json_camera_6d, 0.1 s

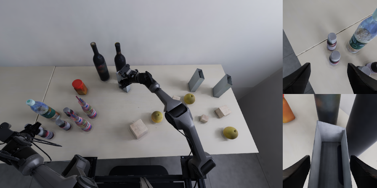R -120 -102 886, -63 -6 77, 57 -72 41, 67. L -521 190 595, -57 7 82, 51 -75 42, 64. Camera 861, 2 -48 -88
{"right": {"position": [-0.120, -0.102, 0.886], "rotation": [-0.527, -0.696, -0.487, 0.569, -0.715, 0.406], "gripper": 0.067}, "left": {"position": [-0.521, 0.190, 0.595], "rotation": [-0.639, -0.662, -0.391, 0.513, -0.746, 0.425], "gripper": 0.064}}

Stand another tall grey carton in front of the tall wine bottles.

{"right": {"position": [-0.119, -0.108, 0.876], "rotation": [-0.511, -0.698, -0.501, 0.576, -0.711, 0.403], "gripper": 0.068}, "left": {"position": [-0.521, 0.190, 0.595], "rotation": [-0.638, -0.663, -0.391, 0.514, -0.745, 0.425], "gripper": 0.065}}
